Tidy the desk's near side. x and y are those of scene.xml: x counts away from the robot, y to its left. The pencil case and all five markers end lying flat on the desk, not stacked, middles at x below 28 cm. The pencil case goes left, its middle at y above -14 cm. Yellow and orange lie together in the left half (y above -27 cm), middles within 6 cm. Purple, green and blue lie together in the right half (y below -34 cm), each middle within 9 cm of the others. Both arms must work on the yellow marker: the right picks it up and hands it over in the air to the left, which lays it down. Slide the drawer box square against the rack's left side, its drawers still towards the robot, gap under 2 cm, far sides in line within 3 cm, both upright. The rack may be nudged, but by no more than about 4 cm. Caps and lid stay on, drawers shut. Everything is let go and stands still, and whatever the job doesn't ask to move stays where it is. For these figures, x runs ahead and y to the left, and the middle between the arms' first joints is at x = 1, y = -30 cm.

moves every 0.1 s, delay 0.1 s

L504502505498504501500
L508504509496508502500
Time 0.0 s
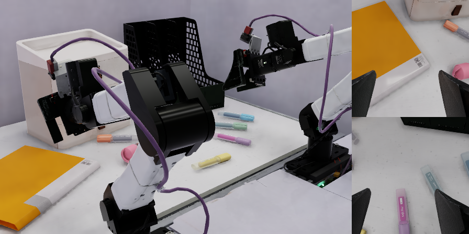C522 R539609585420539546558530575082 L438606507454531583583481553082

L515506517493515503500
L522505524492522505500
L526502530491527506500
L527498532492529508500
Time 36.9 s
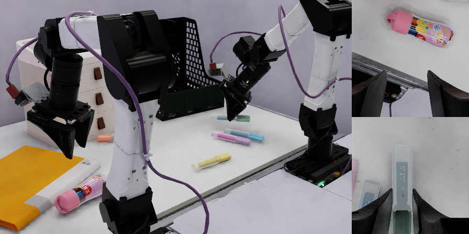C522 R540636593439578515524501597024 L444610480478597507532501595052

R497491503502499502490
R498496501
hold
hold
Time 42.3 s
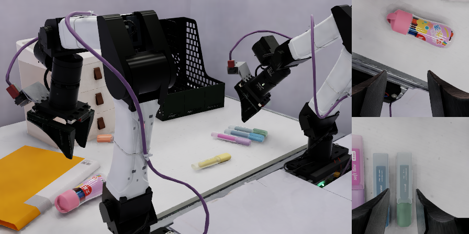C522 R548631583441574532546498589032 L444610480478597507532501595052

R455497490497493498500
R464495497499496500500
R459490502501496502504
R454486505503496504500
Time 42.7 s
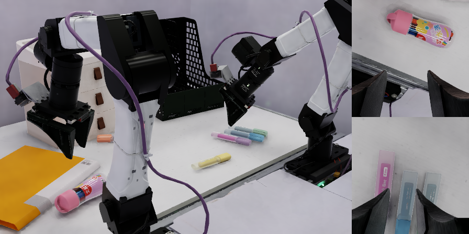C522 R538634578442578523538501592033 L444610480478597507532501595052

R446486503503493504500
R454487503503494504500
R454487503503495504500
R452487502503494504500
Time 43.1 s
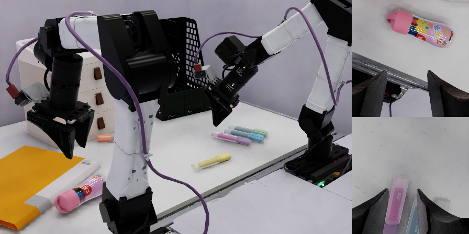C522 R526633577441578518531501595036 L444610480478597507532501595052

R444488500503493504500
R453488500502494504500
R454489500502494504505
R453488499502493504505
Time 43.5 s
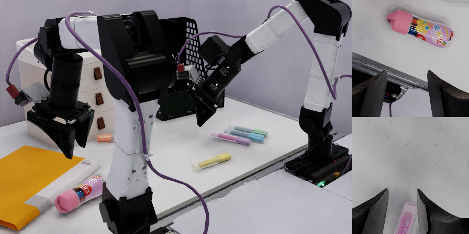C522 R514633576439578514524501597037 L444610480478597507532501595052

R445489497502492504500
R454490497502493504500
R455491496502493504500
R454490496501493503500
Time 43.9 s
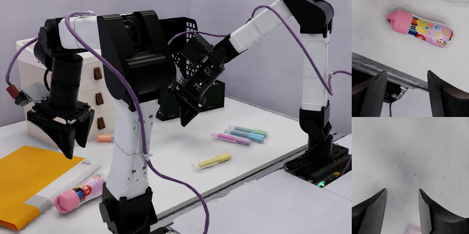C522 R503632575438578510517501599040 L444610480478597507532501595052

R445490495501491503500
R455491495501492502500
R459494492500491501500
R463496490500491500500
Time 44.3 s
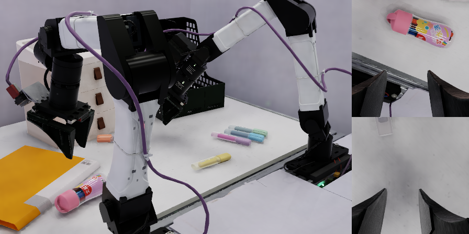C522 R489631574435576507511500599040 L444610480478597507532501595052

R459496490500490500500
R461497488500490500500
R474497489499492500500
R479496490499492500506
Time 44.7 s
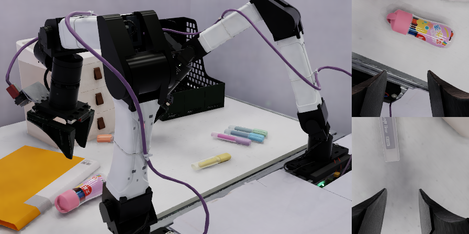C522 R479631574435576504506499600040 L444610480478597507532501595052

R482496491499493500506
R479496491499493500500
R480497490499493500500
R483497490499493500500
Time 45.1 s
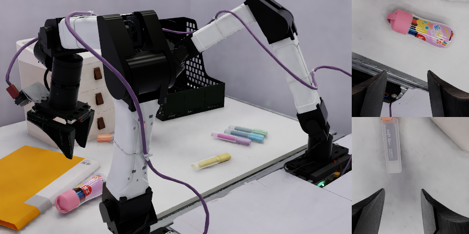C522 R474631573435576502502500600046 L444610480478597507532501595052

R485497491499493500500
R485497491500494501500
R484496491500494501500
R486497490499494501500
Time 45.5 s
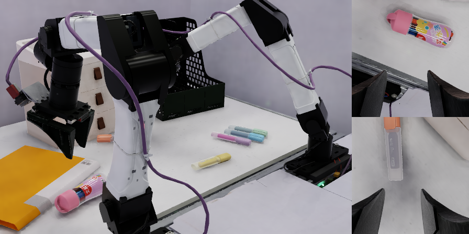C522 R471631573435576500500500600046 L444610480478597507532501595052

R488496492499495501500
R491496493499495501500
R493497493500496500500
R493496493500496501500
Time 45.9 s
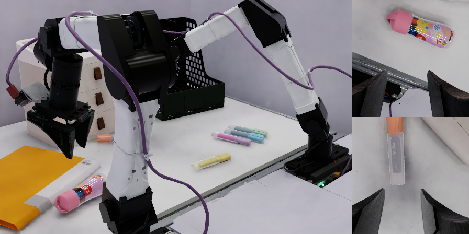C522 R470631572435576499499500600046 L444610480478597507532501595052

R493496494500496501500
R494497494499496501500
R496498496
R498500498
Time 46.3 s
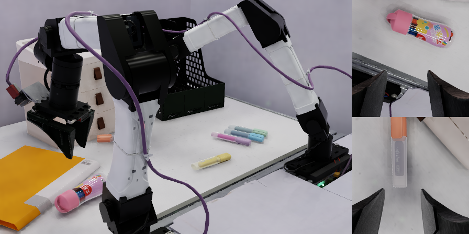C522 R468630571435576497496500600046 L444610480478597507532501595052

hold
hold
hold
hold
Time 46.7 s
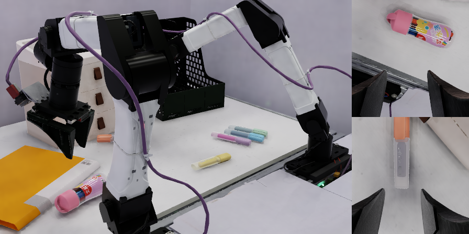C522 R468630570435576496495501600046 L444610480478597507532501595052

hold
R498507499
R496515498
R494522496
R493526496
R495528497
R498528499
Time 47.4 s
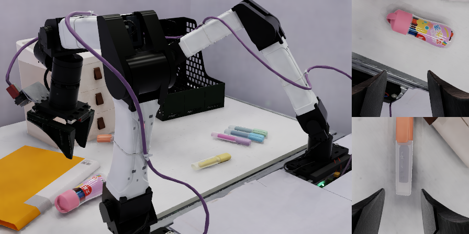C522 R466636569436576495493501600046 L444610480478597507532501595052

R500525501
R500520502
R500514502
R501510502
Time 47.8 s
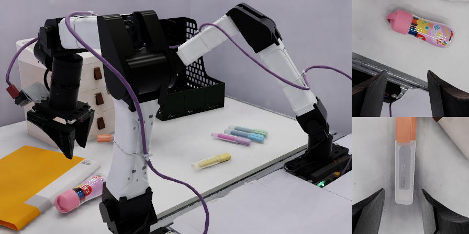C522 R466641569435576495493501600046 L444610480478597507532501595052

R502508502
R503508501
R504508501
R504508501
